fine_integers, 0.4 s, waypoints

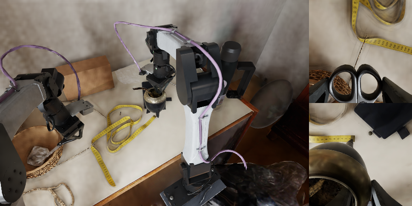R 337 -309 163, 1 -1 -100, 33 -94 1, 19. L 339 49 143, 4 -14 -99, -96 -29 0, 58. Camera -137 16 712, 57 -36 -74, -52 -85 1
33706,-30863,16256,30836,5216,57,1915,33901,4911,14259,24482,-18103,1824,5808

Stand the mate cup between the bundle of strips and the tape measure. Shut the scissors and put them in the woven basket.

32596,-24779,17529,30611,5720,848,640,38862,9006,16216,25030,-16224,3414,4684
